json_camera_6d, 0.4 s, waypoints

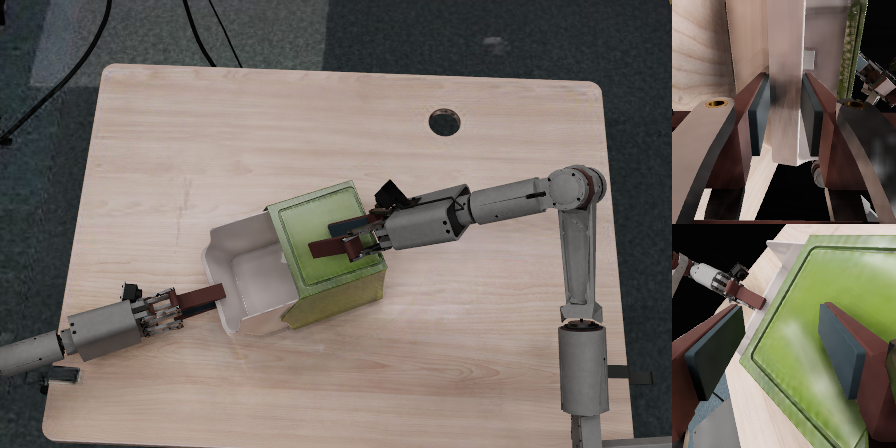R -10 20 1131, -83 18 53, 42 -41 81, 48. L -168 100 1207, 93 -28 24, 10 -42 -90, 19. Camera 1205, 0 -39 -92
{"right": {"position": [-0.010, 0.020, 1.131], "rotation": [-0.363, -0.895, -0.260, 0.423, -0.406, 0.810], "gripper": 0.048}, "left": {"position": [-0.168, 0.100, 1.207], "rotation": [-0.351, -0.862, 0.365, 0.103, -0.423, -0.900], "gripper": 0.019}}

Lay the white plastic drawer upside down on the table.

{"right": {"position": [-0.009, 0.018, 1.126], "rotation": [-0.362, -0.896, -0.258, 0.426, -0.405, 0.809], "gripper": 0.050}, "left": {"position": [-0.234, 0.123, 1.195], "rotation": [-0.347, -0.862, 0.369, 0.099, -0.425, -0.900], "gripper": 0.000}}
